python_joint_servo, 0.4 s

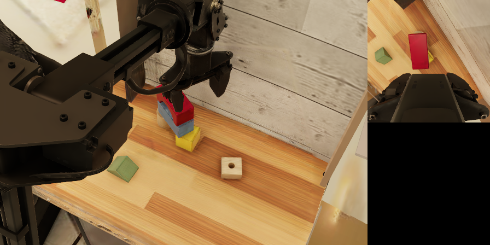R joints 0 17 6 1 68 -54, 351 -3 125, 0 0 -100, 79 -62 0, 50. Camera -12 -155 636, 51 24 -83, 43 -90 0
arm.servo_j([-0.005, 0.291, 0.107, 0.015, 1.181, -0.938])
arm.gripper.move(0.050)

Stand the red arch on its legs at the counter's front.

arm.servo_j([0.090, 0.316, 0.084, 0.008, 1.178, -0.918])
arm.gripper.move(0.051)
